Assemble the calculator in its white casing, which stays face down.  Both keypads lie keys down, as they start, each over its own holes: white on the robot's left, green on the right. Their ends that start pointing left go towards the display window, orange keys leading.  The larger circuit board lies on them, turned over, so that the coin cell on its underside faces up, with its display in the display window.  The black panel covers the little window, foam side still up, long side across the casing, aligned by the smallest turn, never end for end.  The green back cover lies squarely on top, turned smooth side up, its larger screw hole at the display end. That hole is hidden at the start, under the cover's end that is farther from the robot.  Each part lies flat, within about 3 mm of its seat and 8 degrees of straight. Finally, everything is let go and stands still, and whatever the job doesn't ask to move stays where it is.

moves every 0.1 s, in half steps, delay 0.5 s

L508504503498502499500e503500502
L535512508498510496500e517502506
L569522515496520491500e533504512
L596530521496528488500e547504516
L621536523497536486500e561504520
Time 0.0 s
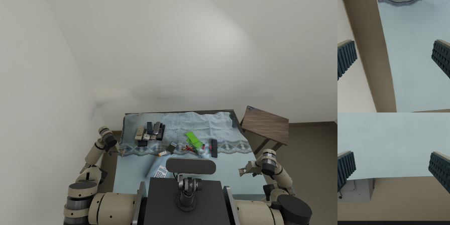C549 R635770347501600500600499497076e668735317 L413772380500600500600500494076e387735342

L642540519496542483500e574500521
L657540515498546485500e584496521
L666538511504550486500e590490519
L669534506507552485500e595484515
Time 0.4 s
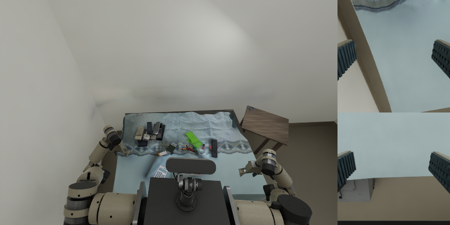C549 R635770347501600500600499497076e668735317 L424775383505600498598494483076e393736344

L666530500509554489500e597478512
L660524495514554493500e597472508
L647518492517552492500e592470502
L633512492519550493500e585468497
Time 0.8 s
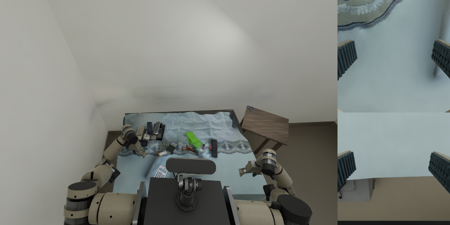C549 R635770347501600500600499497076e668735317 L457784387516598493585483451076e410735348

L616506493521544497500e577466495
L599502494520538498500e566466493
L576498496517532499500e555470492
L553496498513522499500e539478491
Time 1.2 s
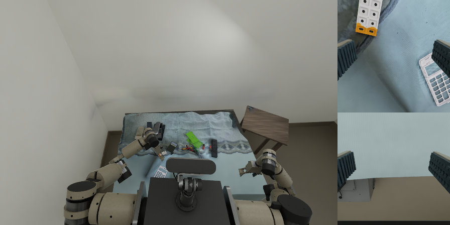C549 R635770347501600500600499497076e668735317 L489790388521598494560482422076e429731350

L532498499507514500500e522486495
L510498499e510494499
hold
hold
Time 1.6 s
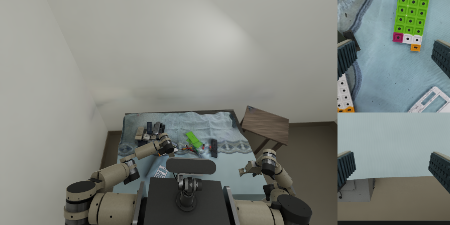C549 R635770347501600500600499497076e668735317 L517792386524597502526496404076e446723349

hold
hold
L500506493499500502468
L500510488500500504468
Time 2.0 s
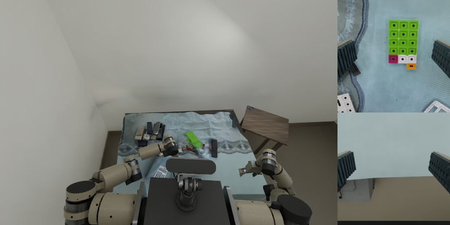C549 R635770347501600500600499497076e668735317 L523792386524597504518500402076e451721348

L501510487500502504477
L500510486500502504495
L500510493e510512488
L501510498e509512487
L502508497
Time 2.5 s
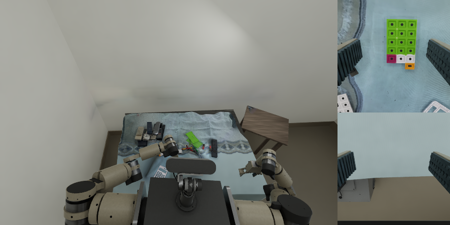C549 R635770347501600500600499497076e668735317 L523793385523597504517500402059e451721348

L500506500
hold
L500502500
L501502498500500500477
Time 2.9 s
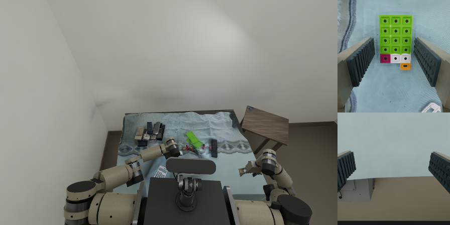C549 R635770347501600500600499497076e668735317 L523795383520598504517501401044e453722346

L501500498500500500477
L500498500500500500485
L499500502500500500486
L500500500500500500486
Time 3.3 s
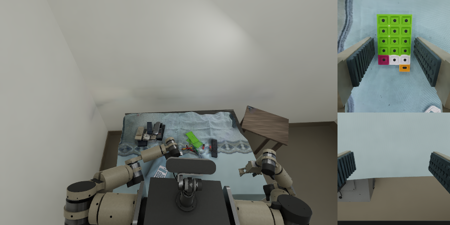C549 R635770347501600500600499497076e668735317 L523796383520598504517500401044e453723345

L500496500500500500508
L500492500
L500484500
L500476500
L494470491502514501500
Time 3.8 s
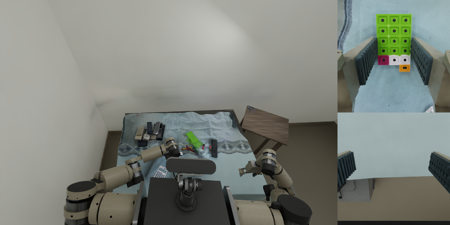C549 R635770347501600500600499497076e668735317 L523796383521598504516500401037e453723345

L489466484501530503500
L487472482501532506500
L486478484502532504500
L494488491502518501500
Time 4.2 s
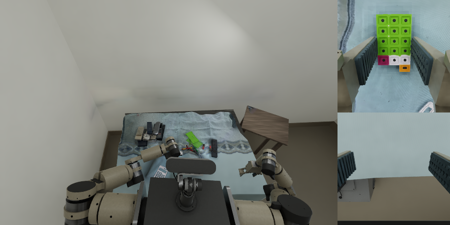C549 R635770347501600500600499497076e668735317 L523793383520598504516500401037e453722346

Le506504494
Le507504493
hold
hold
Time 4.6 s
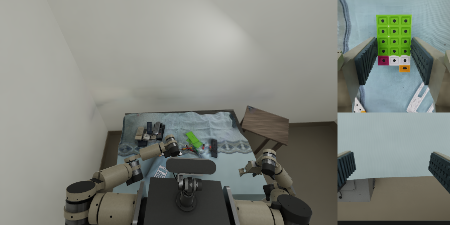C549 R635770347501600500600499497076e668735317 L521787379518598500495501400037e452720347

hold
L498500499e503498499
L497502498499506502500e501500498
L494502494501514503500e501500498
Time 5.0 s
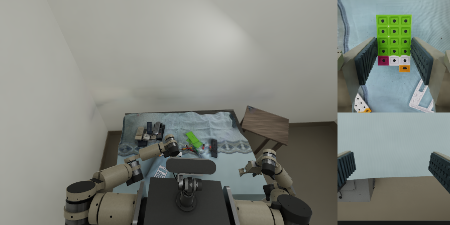C549 R635770347501600500600499497076e668735317 L520786379518598500491502400037e452721347

L491502487501520503500e497506498
L488504485501526503500e497508498
L486504484501530503500e495510497
L484506480501534503500e495510497
L482506477501540503500e495512497
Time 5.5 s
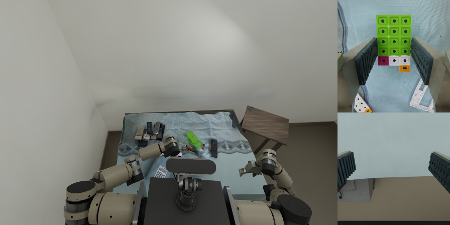C549 R635770347501600500600499497076e668735317 L520786379517598499489501401037e452721347

L479506477500544504500e495512497
L477506476500546504500e496512495
L477504473501548503500e493514496
L477504473499550502500e493514496
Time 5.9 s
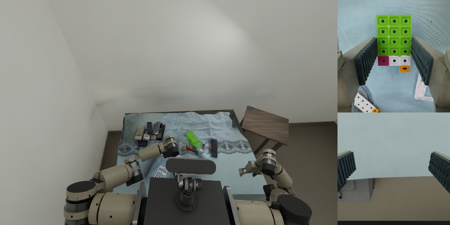C549 R635770347501600500600499497076e668735317 L517787375514599497465502406037e452722347

L474504474498552503500e494514494
L474504474496552502500e494514494
L474504474497552501500e492516495
L474504474497552501500e492516495
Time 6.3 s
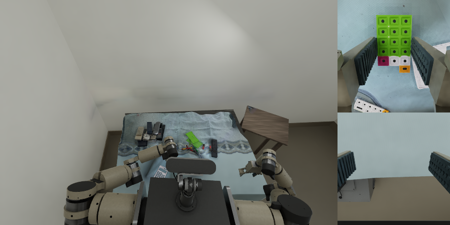C549 R635770347501600500600499497076e668735317 L513788370510599493438501421037e451725346

L473504476496550500500e494514494
L473502478496548500500e494514494
L476502478496548500500e496512495
L476502478494544498500e494512494
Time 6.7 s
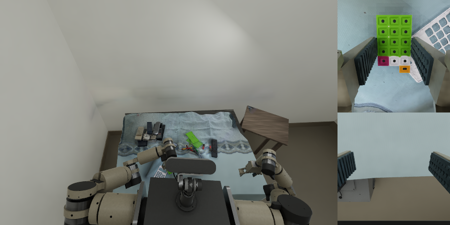C549 R635770347501600500600499497076e668735317 L507789364504599488412498453037e450727345

L477500480494540498500e496510495
L479500484496536500500e496508495
L483500486496532500500e498508496
L486500489496528500500e498506496
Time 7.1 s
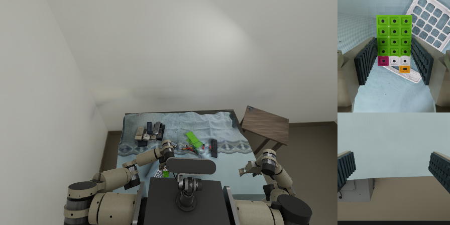C549 R635770347501600500600499497076e668735317 L500789358498599485400498497037e448731343

L488500490497522498500e497506498
L491500492498514499500e497506498
L495502497500508500500e501502498
Le500500500
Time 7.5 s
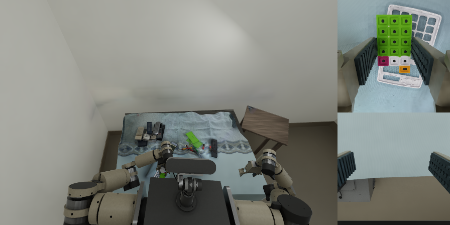C549 R635770347501600500600499497076e668735317 L495790355494598482404499528037e447733342

hold
hold
hold
hold
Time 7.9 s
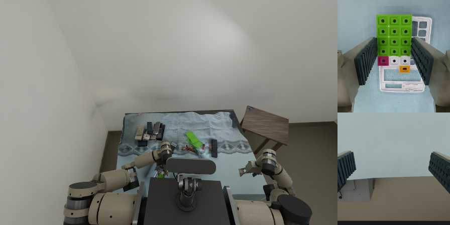C549 R635770347501600500600499497076e668735317 L493790353492598481409500541037e446734342

L500510500
L500520500
L500516500
L500510500
L498506499
L498506499
L500504500
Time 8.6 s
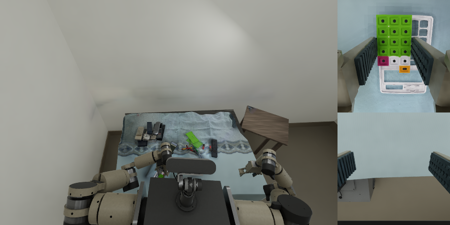C549 R635770347501600500600499497076e668735317 L493791353492598481409500542037e446735342

hold
L500502500497500501514e508504491
L500502500497500501506e508504491
hold
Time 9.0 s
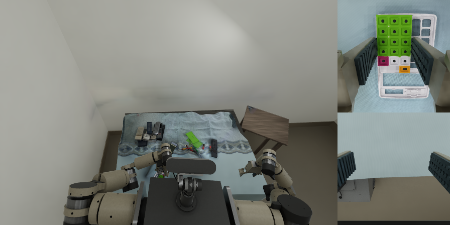C549 R635770347501600500600499497076e668735317 L493793353492598481409500542037e446736341

hold
hold
hold
hold
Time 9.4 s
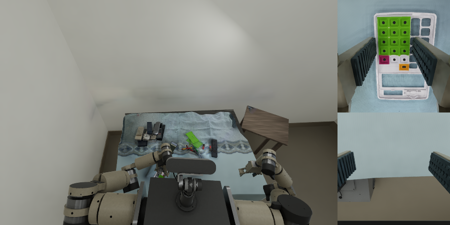C549 R635770347501600500600499497076e668735317 L493794353491598480409500542043e446736340

L500496500
L500492500
L500484500
L500476500
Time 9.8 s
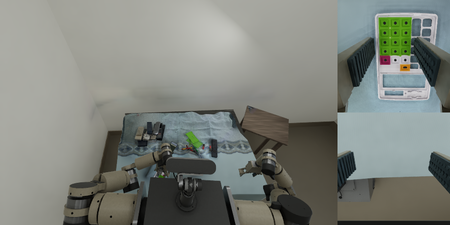C549 R635770347501600500600499497076e668735317 L493794353491598480409500542044e446736340

L504470509504486500493
L504466517506472502493
L504472517503470502495
L504478517503470502500e496482517
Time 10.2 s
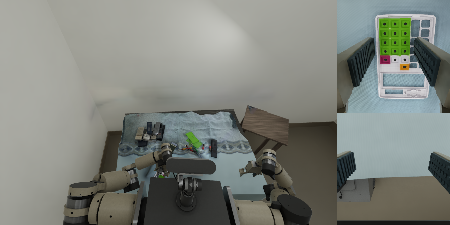C549 R635770347501600500600499497076e668735317 L493793353491598480409500542044e447736340

L504488509502484501500e492486516
L500498504
hold
hold
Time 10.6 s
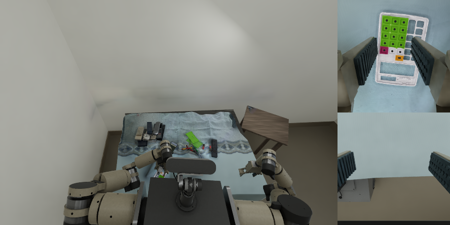C549 R635770347501600500600499497076e668735317 L493786355493598482404498529038e448734341

L499500502500498500500e500500500
L500502504500492500500e497500501
L502504508502484501500e496500502
L502504511503478502500e496500502
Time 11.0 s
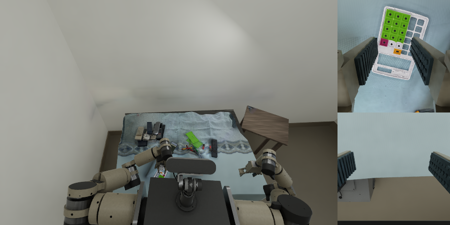C549 R635770347501600500600499497076e668735317 L494784357494598482402497519037e448732343

L502504515503472502500e495500504
L503506521504466500500e491498506
L504508524504462500500e491498506
L503508525503458502500e491496506
L503508528503452502500e490496508
L501508532504450500500e488496507
